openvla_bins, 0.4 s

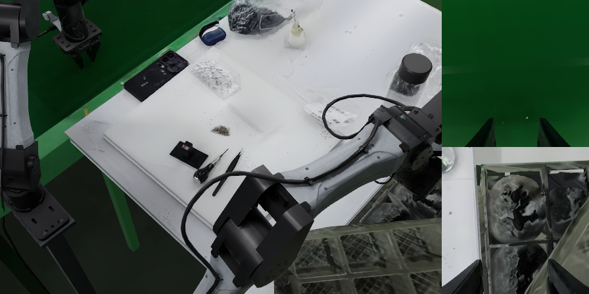R 342 49 933, 40 27 88, 67 56 -48, 50. L -343 -219 1332, 0 57 82, 74 -56 38, 32. Camera 960, 0 -57 -82

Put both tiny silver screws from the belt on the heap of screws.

128 128 128 128 128 128 130 128 128 129 128 128 128 85
